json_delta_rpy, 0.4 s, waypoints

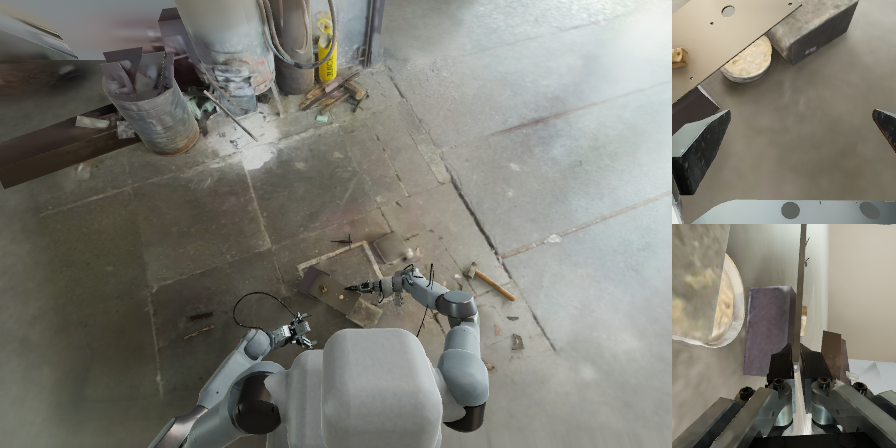R 369 1 94, -2 96 -27, -1 27 96, 6. L 203 134 136, 26 -66 -71, -92 -38 1, 101. Camera 60 58 1499, 41 -1 -91, -1 -100 0

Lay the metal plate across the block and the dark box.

{"right": {"position": {"x": -6.4, "y": -9.2, "z": -26.7}, "rotation": {"roll": -2.1, "pitch": 0.1, "yaw": 0.5}, "grip": 0.00}, "left": {"position": {"x": 0.1, "y": -0.6, "z": -0.2}, "rotation": {"roll": 0.0, "pitch": 0.1, "yaw": 0.0}, "grip": 1.00}}
